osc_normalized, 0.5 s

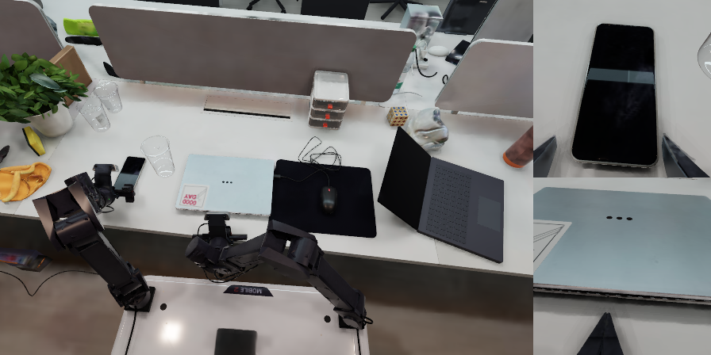R 260 105 13, 93 6 -35, 8 -100 2, 0. L 348 478 26, 74 3 -67, 5 -100 2, 86. Camera -184 -49 947, 56 2 -83, 7 -100 3

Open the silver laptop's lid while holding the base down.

[0.066, 0.000, -0.002, 0.000, 0.000, 0.000, 1.00, -0.294, -0.165, 0.122, -0.008, -0.035, -0.220, -1.00]
